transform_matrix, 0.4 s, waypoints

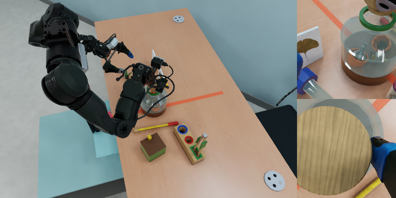R 308 1 190, 35 35 -87, 70 -71 0, 62. L 211 130 218, 77 -56 -31, -59 -81 0, 92. Camera 122 -561 922, 15 55 -82, 96 -27 0
right matrix: 0.620 0.701 0.354 0.308 0.609 -0.713 0.347 0.001 0.495 0.001 -0.869 0.190; gripper: 0.062
left matrix: 0.249 -0.590 0.768 0.211 -0.183 -0.807 -0.561 0.130 0.951 -0.001 -0.309 0.218; gripper: 0.092

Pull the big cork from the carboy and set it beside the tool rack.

right matrix: 0.744 0.508 0.434 0.314 0.438 -0.861 0.257 -0.148 0.505 -0.001 -0.863 0.198; gripper: 0.021
